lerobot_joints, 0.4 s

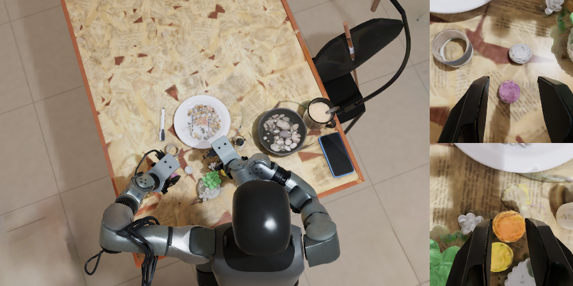R joints -59 -2 42 8 83 63 -60, 264 79 51, 44 29 -85, 56 -83 0, 24. L joints -3 109 -38 -17 -68 -6 -21, 212 226 71, 41 -46 -78, -74 -67 1, 37. Camera -29 98 1311, 26 1 -97, 2 -100 0
{"right_j1.pos": -59.5, "right_j2.pos": -1.7, "right_j3.pos": 41.6, "right_j4.pos": 7.8, "right_j5.pos": 82.9, "right_j6.pos": 63.5, "right_j7.pos": -59.8, "right_grip.pos": 29, "left_j1.pos": -2.6, "left_j2.pos": 108.8, "left_j3.pos": -37.7, "left_j4.pos": -16.6, "left_j5.pos": -68.2, "left_j6.pos": -6.1, "left_j7.pos": -21.4, "left_grip.pos": 45}

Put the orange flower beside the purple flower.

{"right_j1.pos": -57.0, "right_j2.pos": -10.3, "right_j3.pos": 34.5, "right_j4.pos": -0.9, "right_j5.pos": 89.0, "right_j6.pos": 66.3, "right_j7.pos": -50.8, "right_grip.pos": 0, "left_j1.pos": -2.4, "left_j2.pos": 108.4, "left_j3.pos": -38.3, "left_j4.pos": -17.3, "left_j5.pos": -67.5, "left_j6.pos": -13.7, "left_j7.pos": -22.7, "left_grip.pos": 56}
